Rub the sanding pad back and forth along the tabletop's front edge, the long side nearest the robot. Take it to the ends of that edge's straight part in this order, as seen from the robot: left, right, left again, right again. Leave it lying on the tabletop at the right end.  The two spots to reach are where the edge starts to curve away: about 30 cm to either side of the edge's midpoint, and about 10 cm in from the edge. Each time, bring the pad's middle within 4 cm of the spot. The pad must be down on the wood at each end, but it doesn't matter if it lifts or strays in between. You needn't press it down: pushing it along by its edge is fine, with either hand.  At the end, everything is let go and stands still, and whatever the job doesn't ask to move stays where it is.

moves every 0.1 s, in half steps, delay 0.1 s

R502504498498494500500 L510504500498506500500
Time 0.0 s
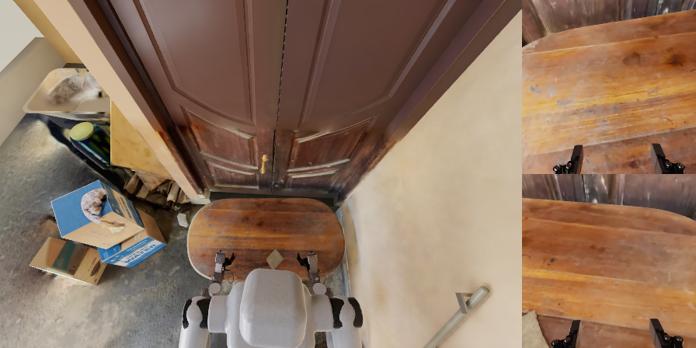C561 R562841303489558580599500514070e578753186 L446841304512558580598503483071e432754185

R505508497498488500500 L522510500494510501500
R511514496496480497500 L539516498491516503500
R513518496496476497500 L551516500489522502500
R517522495496470497500 L559518499487526504500
R517526493494466497500 L567518501487528504500
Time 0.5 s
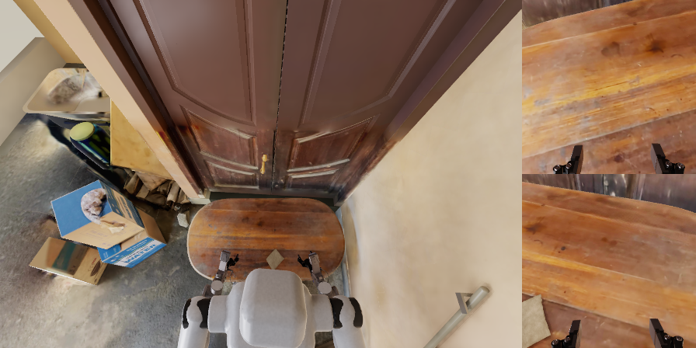C561 R563844301476561576595501530070e586753189 L454845303521565573595503470071e429756188

R521526493495466495500 L571520499487530504500
R521524497495464495500 L569522501487530506500
R519526495495464495500 L569524501487530508500
R519524497497464495500 L571522499487530508500
R517526493497464495500 L569522499487530508500
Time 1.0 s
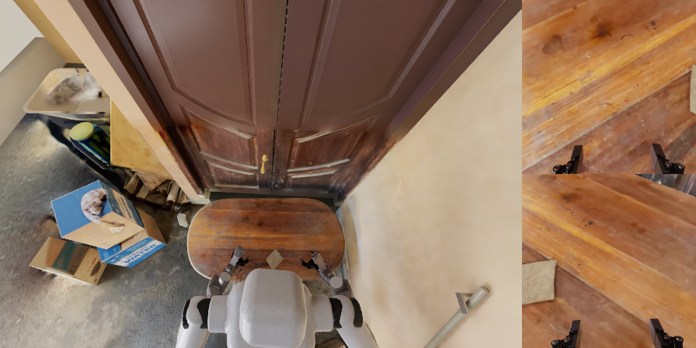C561 R567850299455565561581501559070e599753198 L471851302534575557584503446071e425761197

R519526495495466495500 L569522499486530510500
R517526495495466493500 L569524501488530510500
R519526497497464493500 L569522501491532509500
R519526495497464495500 L567524501490530511500
R521526497497466493500 L567524501490530513500
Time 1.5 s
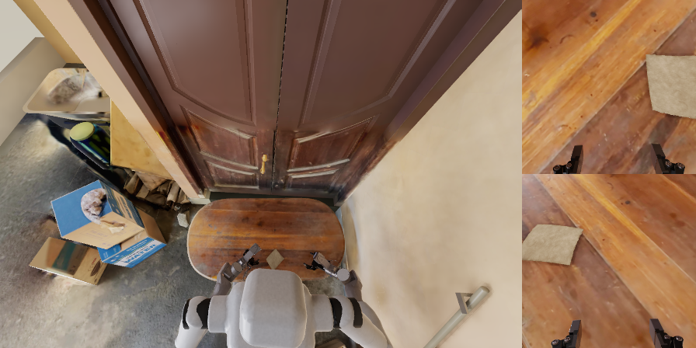C561 R570857296441569541557501582070e607755211 L488857301540584537566502425071e425769211

R518526499499466494500 L573522500490530513500
R516524499499464494500 L571522501492530513500
R518524499499466494500 L571522501492530513500
R518522501499468494500 L569524499492530513500
R514520500499474494500 L571524501494530513500
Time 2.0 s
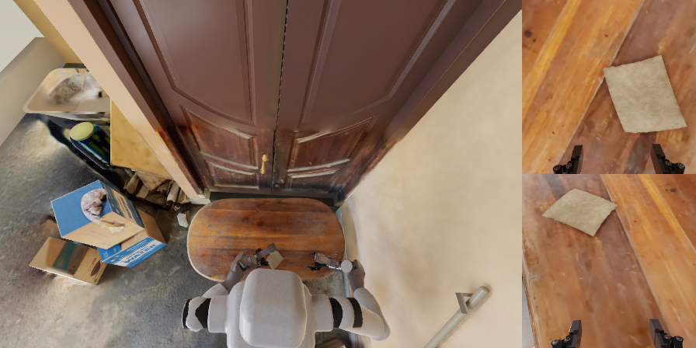C561 R574863293434573519528500596070e610758224 L504863300536591519544501410071e431774230

R512514502501478496500 L569524501493530515500
R508512499498482498500 L567522501495528515500
R506512499499484496500 L562522502496528514500
R504508501500488498500 L553522498496524512500
R502508498500490500500 L542518503498520512500
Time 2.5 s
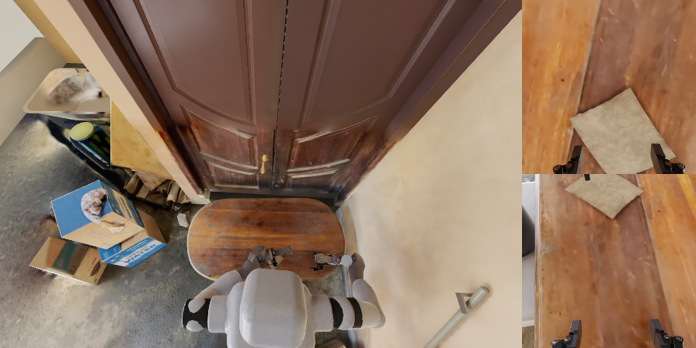C561 R576867293435576507511500599070e609760233 L520870300528596506520500402071e443776247

R502508498500492498500 L535514500498516510500
R500506500500492498500 L533512499499512506500
R500504498500494500500 L525512498499510504500
R502504498500496500500 L521510497499510506500e524490528
R502504498500494500500 L516508499499508506500e518490527
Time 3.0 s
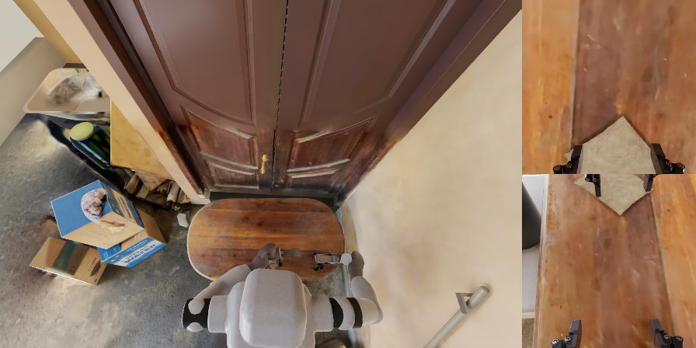C561 R577868293435576503504500600070e608761237 L528873299522598501508500400071e453774255

L512504504501508504500
R500504500500496498500 L508504501
R501504496498494498500 L510504500500504502500
L510504500
L510504500502504502500
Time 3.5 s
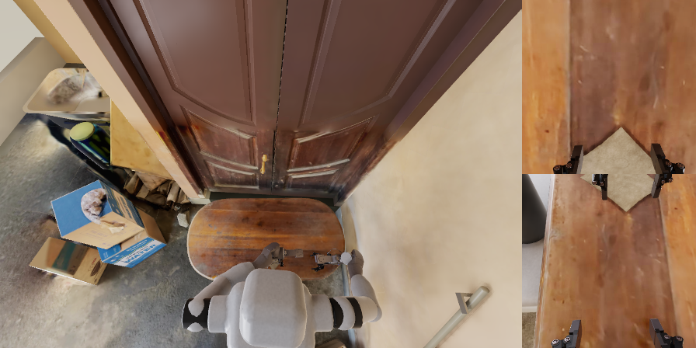C561 R578869292436577500500500600070e608761238 L531874300519598500504500400071e457772259

L508506499502506502500
L510504500e513490518
L506502501e507492517
L499500504
hold
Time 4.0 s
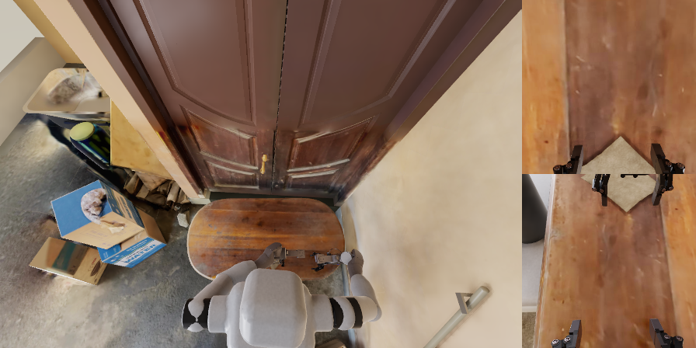C561 R578869292436577500500500600070e607761239 L533875300518598500501500400071e460771262

hold
hold
L500510498
L500518498
L491514494
L481506495
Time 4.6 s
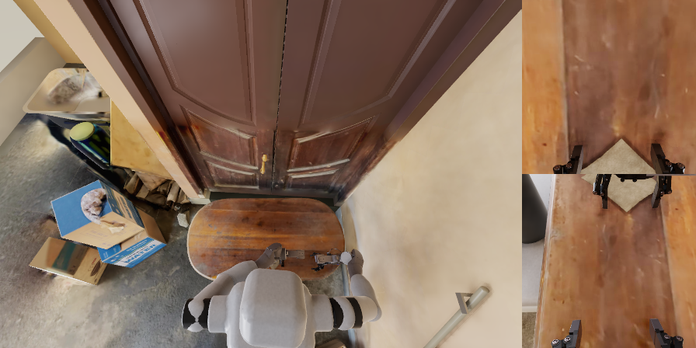C561 R578869292436577500500500600070e607761239 L533877299518598501500501400071e460771262

L464502496498498502500
L452502494497498504500
L440502494499500504500
L430502493499500506500
L426504494499500506500e437500502
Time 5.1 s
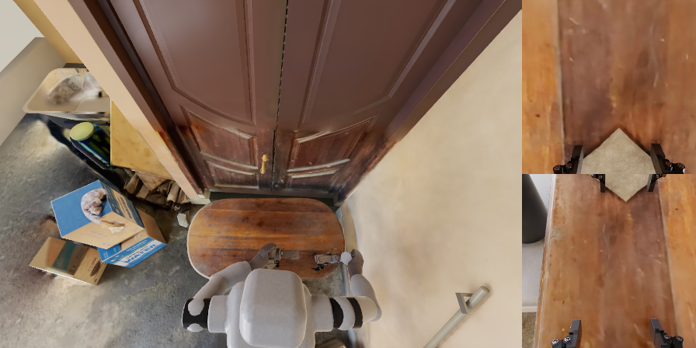C561 R578869292436577500500500600070e607761239 L522877299516599500501500400071e451772261

L428502494501500506500e437498502
L423502498503502507500
L424502496501502506500
L426502492
L426502492499500506500
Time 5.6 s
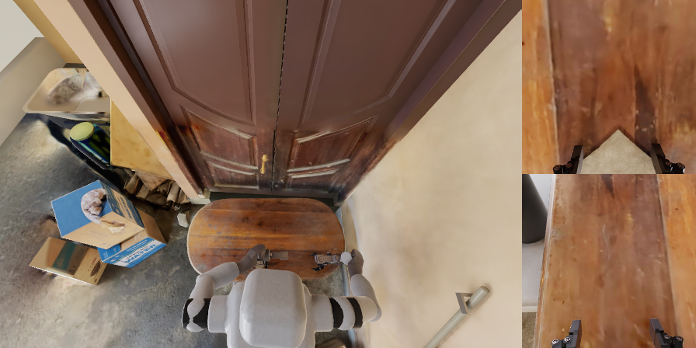C561 R578869292436577500500500600070e607761239 L504878298512599501501501400071e436772260

L426502492
L426502494
L426502492
L426500494
L428500494
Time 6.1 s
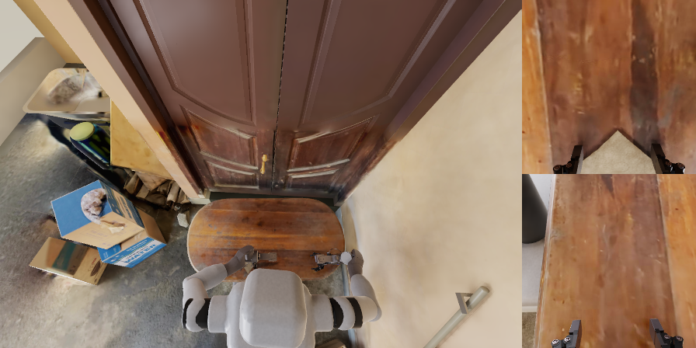C561 R578869292436577500500500600070e607761239 L486878296509600500500500400071e422769257

L428500494
L428500494
L426500496
L426500496
L426500496
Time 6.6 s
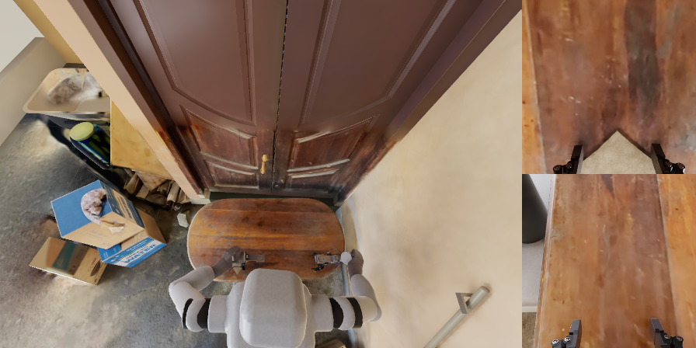C561 R578869292436577500500500600070e607761239 L469878295509600500500500400071e410764253

L428500496
L426500496
L426500496
L426500496
L436500498
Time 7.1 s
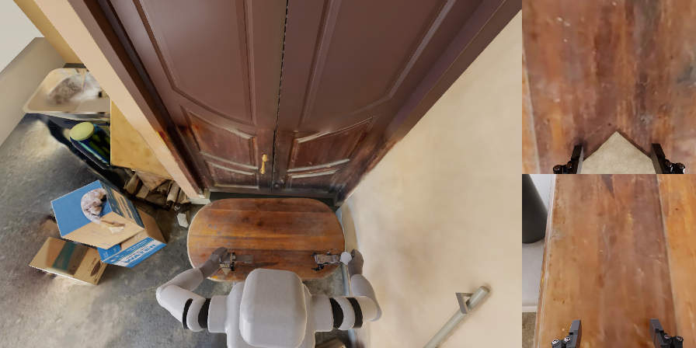C561 R578869292436577500500500600070e607761239 L451878294510600500500500400071e401759250

L446500497e482488483
L460500498e488492484
L468502495
L478494496
L484488497499498504500
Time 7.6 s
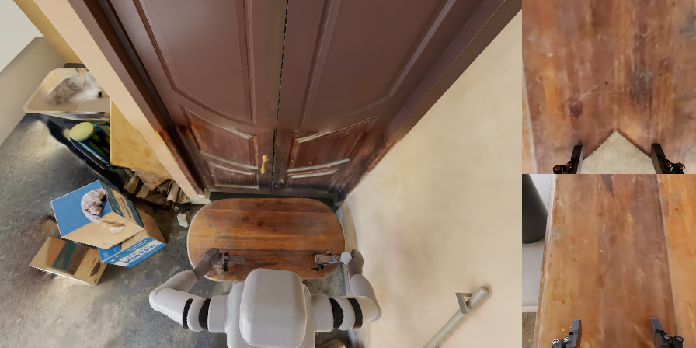C561 R578869292436577500500500600070e607761239 L441878293510600500500500400071e396755247

L476484498499500506500
L468484497499500506500
L448488494500500510500
L440492492500500510500
L445498491500500510500
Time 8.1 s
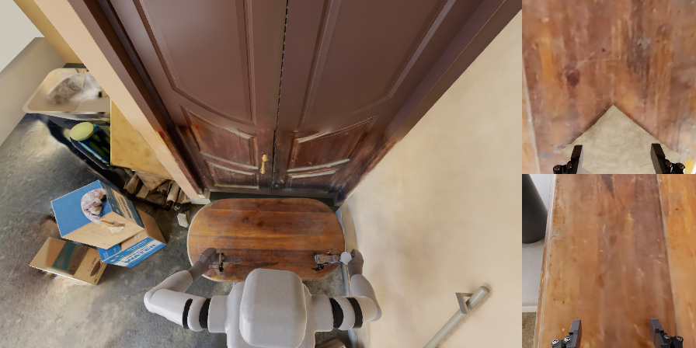C561 R578869292436577500500500600070e607761239 L433874292504600500501500400071e393752246

L453500492501500508500
L463502492499500506500
L465504492499500506500
L471504493499500506500
L475504494
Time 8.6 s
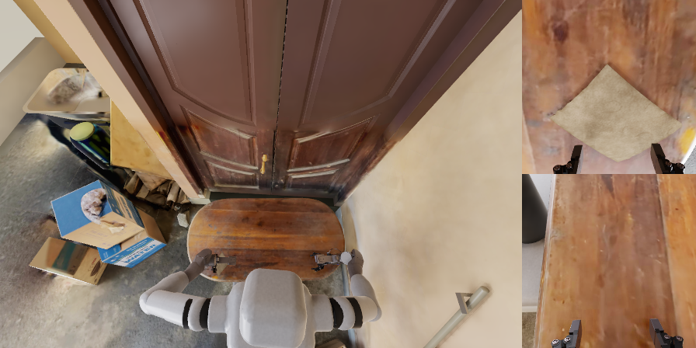C561 R578869292436577500500500600070e607761239 L423875291498600500501500400071e391749245

L479504495499500504500
L481504495
L485504495499500504500
L485504495
L488504496
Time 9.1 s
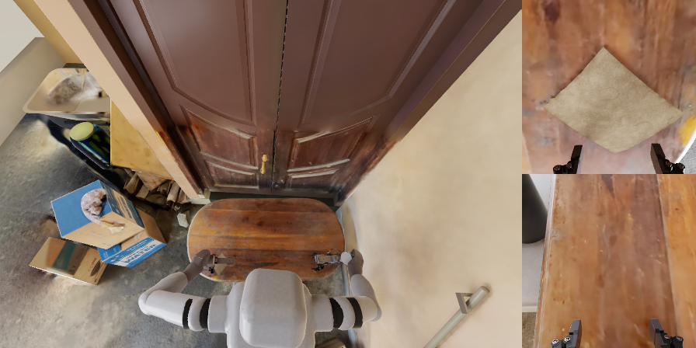C561 R578869292436577500500500600070e607761239 L419875291495600500501500400071e390749245

L488504496
L488504496500500502500
L486504496
L490502498
L494502497
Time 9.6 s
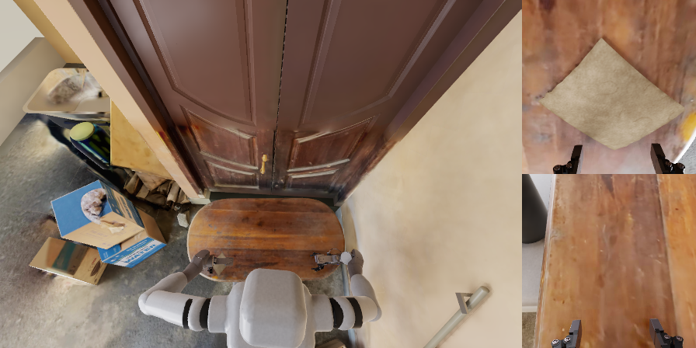C561 R578869292436577500500500600070e607761239 L418876290494600500501500400071e390749244

L494500497
L494500497
L496500499
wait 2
L496508499
L496514499
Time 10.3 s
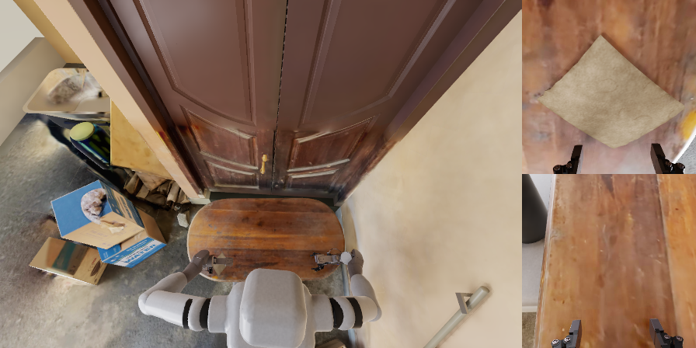C561 R578869292436577500500500600070e607761239 L417876290494600500501500400071e390749244

L510510500
L522504502
L536500502
L547500499
L563500500
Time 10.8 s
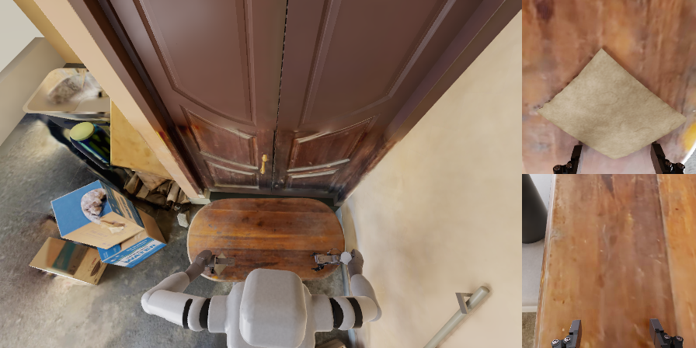C561 R578869292436577500500500600070e607761239 L421878290493600500502500400071e393751245

L573500500
L581500501
L577500498
L577498500
L577498500
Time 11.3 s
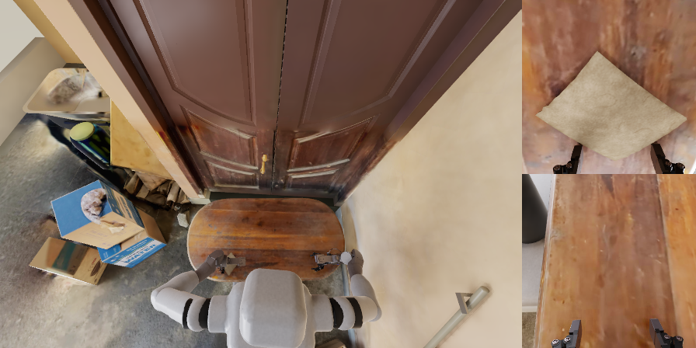C561 R578869292436577500500500600070e607761239 L437878290493600500502500400071e399757247

L579498501
L575500498
L575500500
L573500500
L573500500
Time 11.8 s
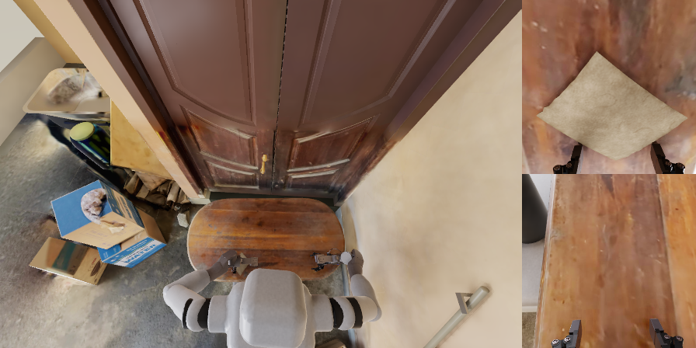C561 R578869292436577500500500600070e607761239 L456878290494600500501500400071e408763251

L573500500
L573500500
L573500500e554526505
L571500499e557524501
L573502498
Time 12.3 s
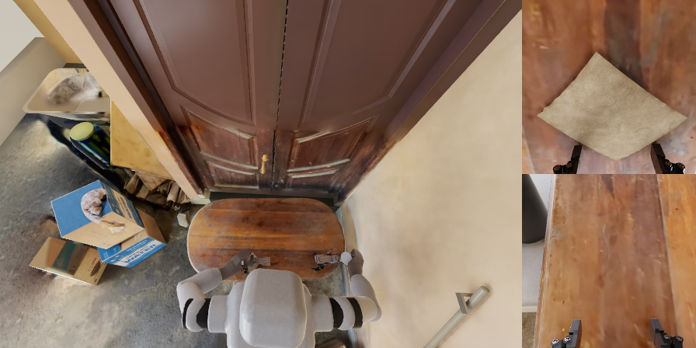C561 R578869292436577500500500600070e607761239 L473878291493600500501500400071e419769254

R488502500 L571502499
R478502500501500496500 L571500499
R462502500501500494500 L561500500
R452502496501500494500 L551500498
R442504495501500492500 L535500500
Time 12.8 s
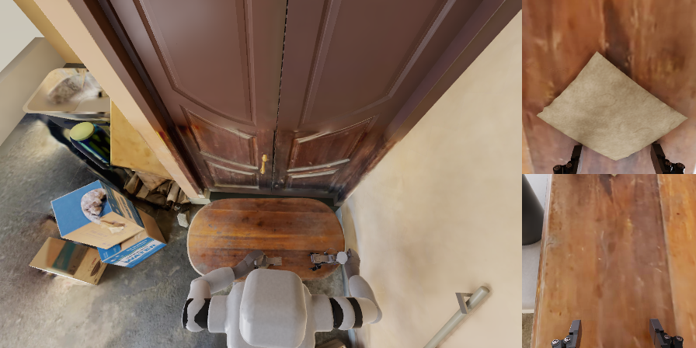C561 R573870293439579500500500600070e607761236 L490878291494600500501500400071e432773255

R432504493500498490500 L527500498
R426502494500498490500 L508494499e508506487
R427500498501498492500 L496488499500500498500e493504483
R428500496501498492500 L485486495498498488500
R430500497502500490500 L468486499499500484500
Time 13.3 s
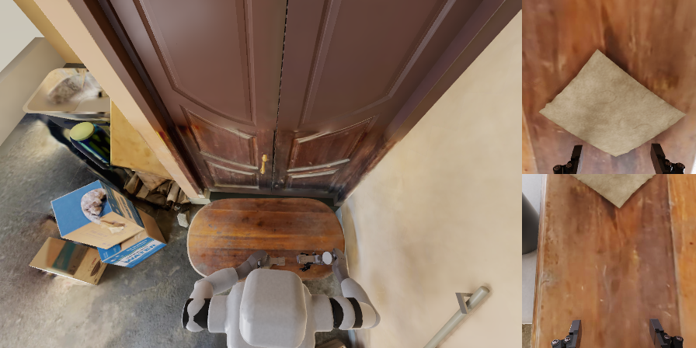C561 R557871292447585500500500600070e604763232 L494876290496600500501500400071e433773254

R426500496501500492500 L447486504502500478500
R426500496499500492500 L443486503501500472500
R427502498499500492500 L431490501501498472500
R427500500501498492500 L431490503501496472500
R429500501502498490500 L429492501501498472500
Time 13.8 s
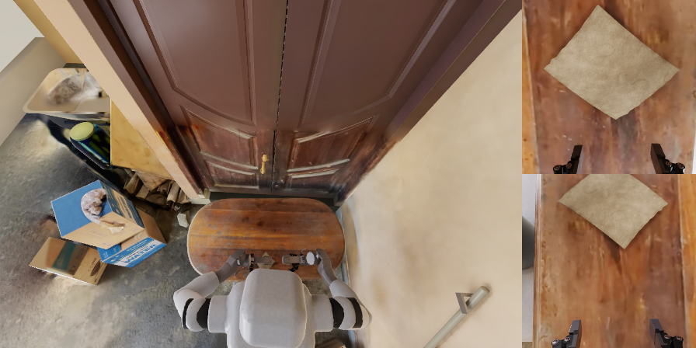C561 R540872291456590499500500600070e597767231 L482873291520598500500500400071e414768245

R427498502502500490500 L427492502501498472500
R425498502501500492500 L425494502501498472500
R425500500501498492500 L422496504501498472500
R427500498500498490500 L423500502500498474500
R429502499500500490500 L425500502500498476500
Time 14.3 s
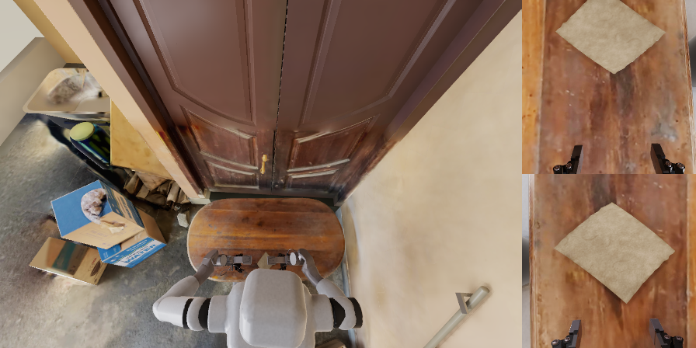C561 R523873291465594500499500600070e587772233 L467870291548588500500500400071e400760238

R429502501499500492500 L435500502499498480500
R429504499499500492500 L443502501499498482500
R433504499502500490500 L457500501500498486500e502502498
R435504500502500490500 L461500504500498490500
R443504501499500492500 L475500502500498490500
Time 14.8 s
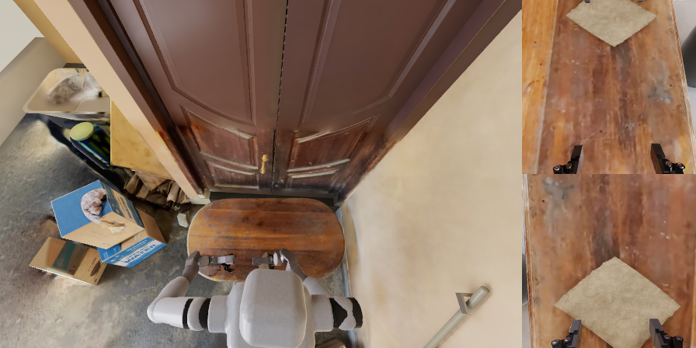C561 R507874291475597500500500600070e574775237 L454869291563577500500500400071e397757238

R453504503499498494500 L477500502499500492500
R465504500 L483498503501500492500
R470502499501500496500 L485500506501498494500
R478504500 L489500502499498496500
R478502500501500496500 L491498503501500496500
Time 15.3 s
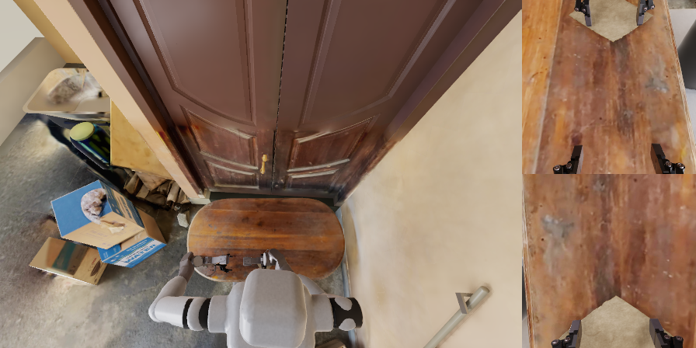C561 R497875290479598500499500600070e564776241 L450869291569573500501500400071e398758239

R486504502e493498521 L491498503501500494500
R486502502e496498522 L491500503
R495502505 L491500505501498496500
R496502501501500496500 L493496503
R492502501 L494500501
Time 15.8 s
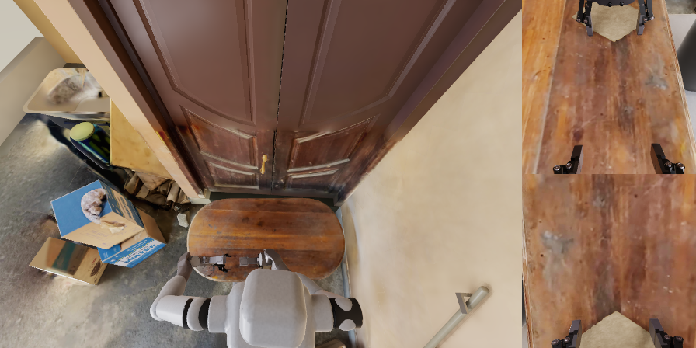C561 R493876290481598500499500600070e562776244 L448869291571570501501500400071e399759240

R490502500
R492502501
R492502501e499498516
R496500501e503498517
R505502505
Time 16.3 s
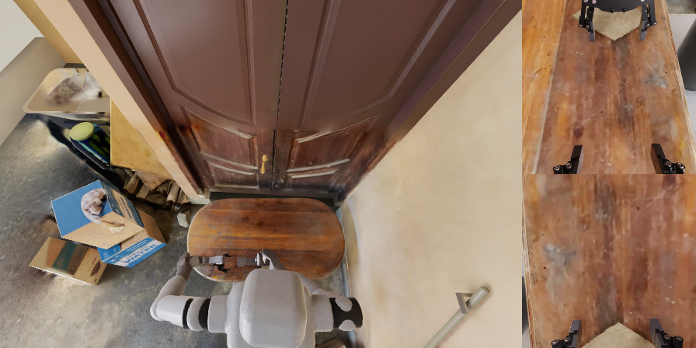C561 R490876290481598499499501600070e560775246 L447869291572570501501500400071e399759240

R506502503
R504502501
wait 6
R502506502
R503514507
R509510508
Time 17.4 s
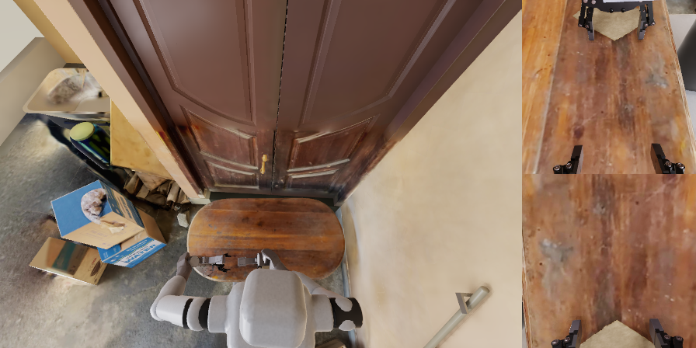C561 R491877290482598500499500600070e561775247 L447869291572570501501500400071e399759240

R517500507
R534498505500500498500
R542498501
R557500499501500496500e550498502
R569500499499500494500e556496503
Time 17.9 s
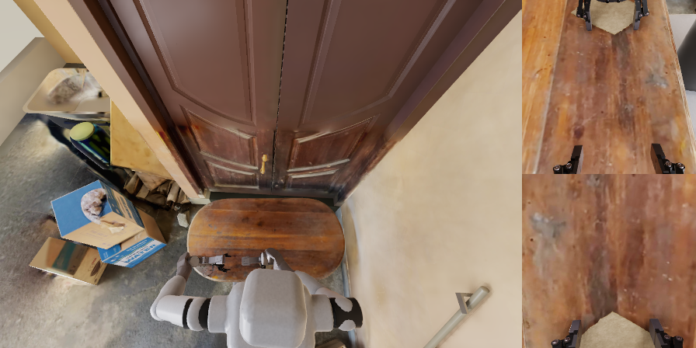C561 R499878291483599500499500600070e566775247 L447869291572570501501500400071e399759240

R576500504501500492500
R574500504
R573500498499500496500
R574500496499500494500
R573500500
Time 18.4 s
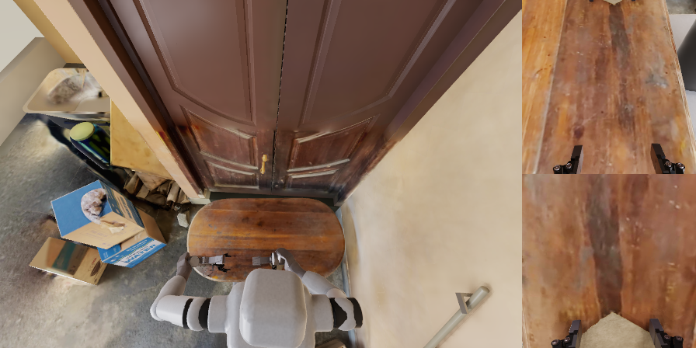C561 R517878292488599500499500600070e579774246 L447869291572570501501500400071e399759240

R571500497501500496500
R573500498
R569498497
R573498500
R573500500
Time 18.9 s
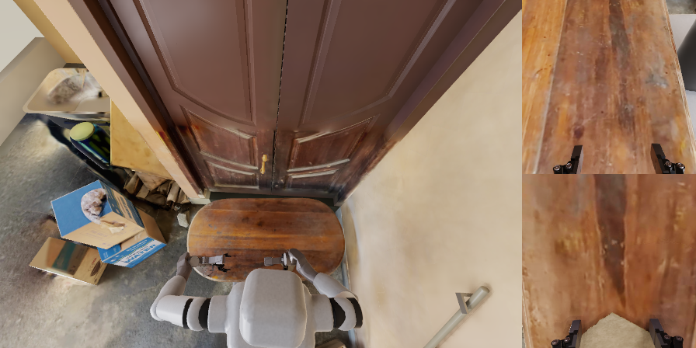C561 R535878291491600500499500600070e591770242 L447869291572570501501500400071e399759240

R573500500
R573500500
R573498502
R573498502
R573498502
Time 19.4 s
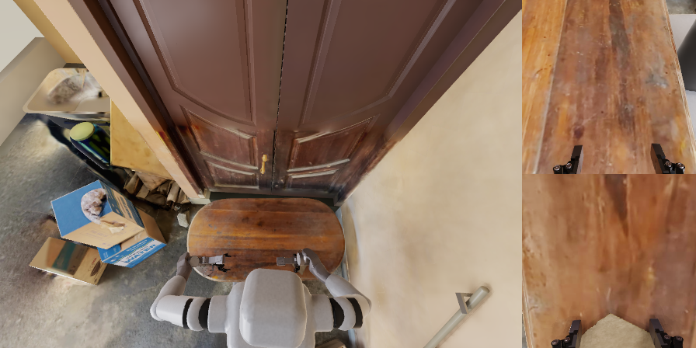C561 R553878291491600500499500600070e601765240 L447869291572570501501500400071e399759240

R573500500
R563500500
R555500499
R538500500
R528500501
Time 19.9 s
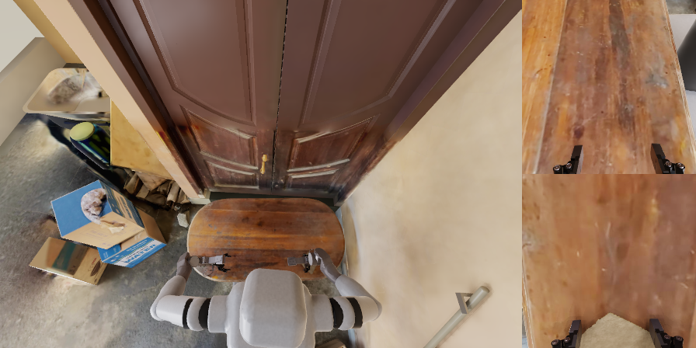C561 R568878291491600500499500600070e608761238 L447869291572570501501500400071e399759240

R516494501498500498500
R512488500
R517482505501500496500
R529482507501500494500
R545488507499500492500
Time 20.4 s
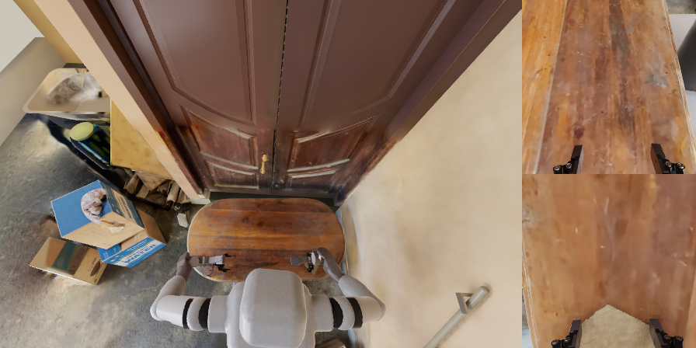C561 R574876292493600500499500600070e610758238 L447869291572570501501500400071e399759240

R555492509500500490500
R553496513502500488500
R547500510502500490500
R535502508499500494500
R531504507499500494500
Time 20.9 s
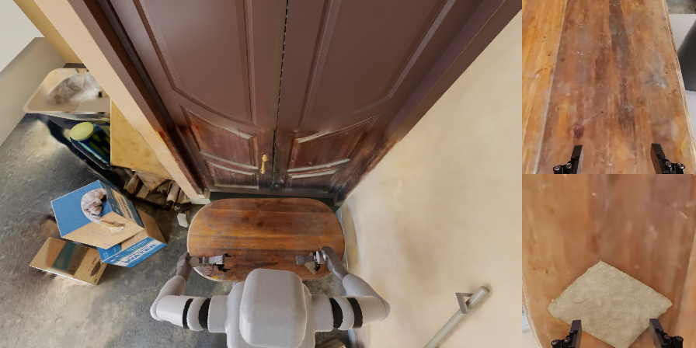C561 R585875293501600500499500600070e613756238 L447869291572570501501500400071e399759240

R523502506
R520502503501500496500
R516502503
R514502504
R512502504500498498500
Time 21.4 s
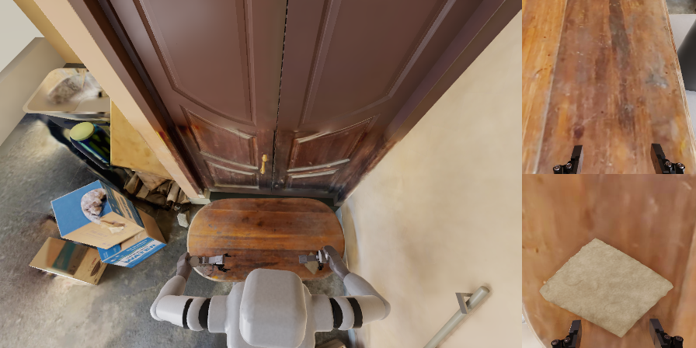C561 R591875294505600500499500600070e613756239 L447869291572570501501500400071e399759240

R510502504
R508502503
R508502503500500498500
R510502504
R508504503
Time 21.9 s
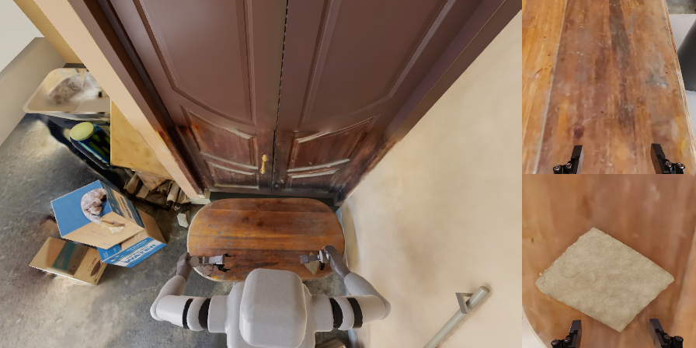C561 R593876295506600500499500600070e614755239 L447869291572570501501500400071e399759240

R504502503
hold
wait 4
R500506498
R505512497
R497510493
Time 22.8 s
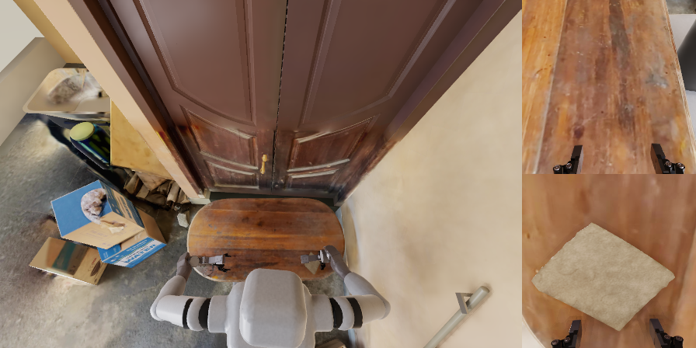C561 R594877295506600501499500600070e613756240 L447869291572570501501500400071e399759240

R483504491
R465502492
R452502494
R436500496
R427500498
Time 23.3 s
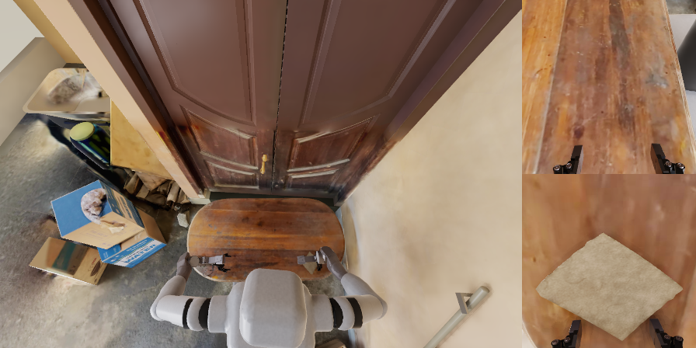C561 R588878294507600500499500600070e611758240 L447869291572570501501500400071e399759240

R421500499
R421500499
R421500499
R423500500
R423498500
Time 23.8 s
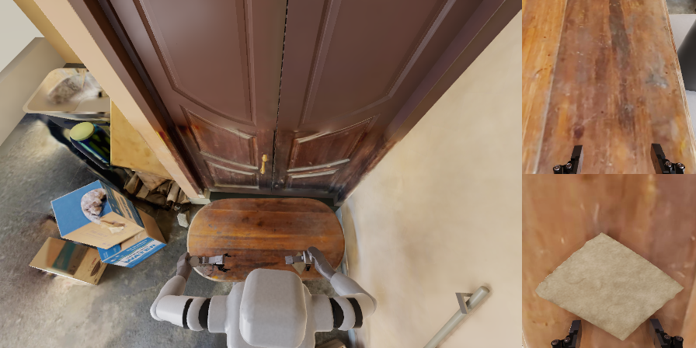C561 R569878294507600500499500600070e603763242 L447869291572570501501500400071e399759240

R421498501
R421500501
R425500500
R427500498
R425500498
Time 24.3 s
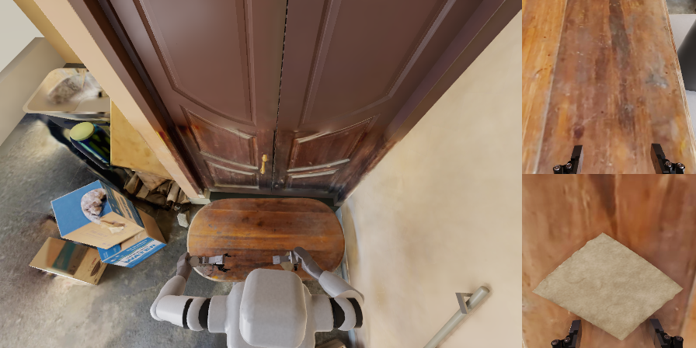C561 R551878294507600501499499600070e594769245 L447869291572570501501500400071e399759240

R425500498
R425500500
R425502500
R425500498
R427500498
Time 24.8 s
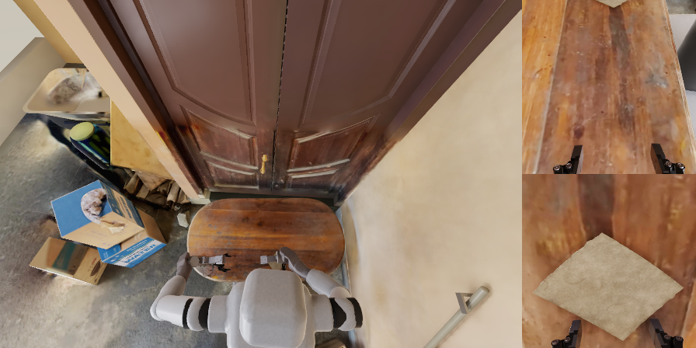C561 R532878294507600501499499600070e581773248 L447869291572570501501500400071e399759240

R427500498
R438500498
R447500500
R464500500 L512500500500500502500
R474500500 L524502502499500504500
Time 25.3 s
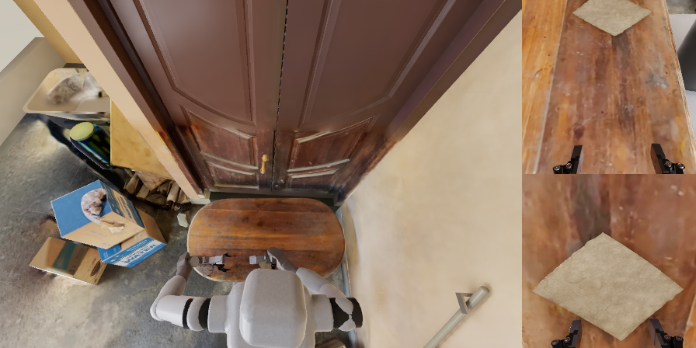C561 R516878294506600500499500600070e570774251 L448869291571570501501500400071e399759240

R492496501 L540502500501502508500
R504490501500500502500 L549504498500502512500
R520486499498500510500 L563502496500502514500
R533484497499500516500 L569502497499502516500
R551486496501502520500 L577500498500502514500
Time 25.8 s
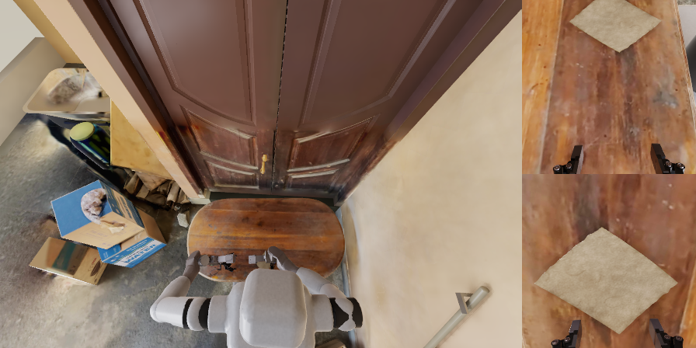C561 R516876294501600500498500600070e573774250 L458870292563578501502500400071e400759238

R558488495500502526500 L581500499500502512500
R568492495499502528500 L579502499500502514500
R572492495499502528500 L579502501502500514500
R572492493499502528500 L579500503502500514500
R572494495499502528500 L579500501500502514500
